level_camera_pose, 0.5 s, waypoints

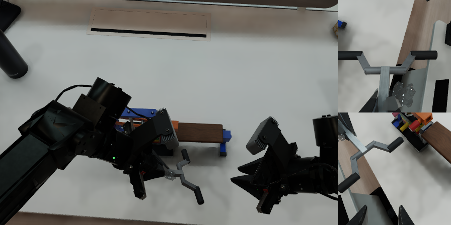R 135 551 129, -71 68 17, 55 40 73, 31. L -9 564 141, 69 71 -15, 21 -39 -90, 10. Camera 765, 0 91 42, 100 0 0
R534638282429568517555540573031 L498641285569571485521461410010

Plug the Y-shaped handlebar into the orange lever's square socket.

R520637279418557494534556576032 L498640285570570485520461410000
